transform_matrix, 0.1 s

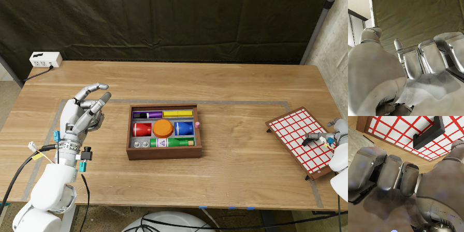R 502 -528 136, 32 13 -94, -40 91 -1, 84, tips -76 -116 228, -74 -217 228, -31 -147 129, -10 -149 125, 9 -156 118. L 463 156 402, 41 -87 29, 90 34 -26, 31, tips -53 144 218, -50 185 219, -20 149 122, 1 151 118, 20 157 110. Camera 26 -13 889, 59 0 -80, -1 -100 0
right matrix: -0.856 -0.404 0.322 0.502 -0.383 0.915 0.130 -0.528 -0.347 -0.012 -0.938 0.136; gripper: 0.084; thumb: -0.076 -0.116 0.228; index: -0.074 -0.217 0.228; middle: -0.031 -0.147 0.129; ring: -0.010 -0.149 0.125; little: 0.009 -0.156 0.118
left matrix: -0.131 0.904 0.407 0.463 -0.365 0.338 -0.868 0.156 -0.922 -0.262 0.286 0.402; gripper: 0.031; thumb: -0.053 0.144 0.218; index: -0.050 0.185 0.219; middle: -0.020 0.149 0.122; ring: 0.001 0.151 0.118; little: 0.020 0.157 0.110

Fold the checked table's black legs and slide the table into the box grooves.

right matrix: -0.856 -0.407 0.320 0.502 -0.385 0.914 0.130 -0.528 -0.346 -0.012 -0.938 0.128; gripper: 0.086; thumb: -0.076 -0.117 0.228; middle: -0.031 -0.147 0.130; little: 0.009 -0.156 0.117
left matrix: -0.130 0.904 0.407 0.463 -0.365 0.338 -0.867 0.156 -0.922 -0.262 0.286 0.402; gripper: 0.034; index: -0.050 0.184 0.219; middle: -0.020 0.150 0.122
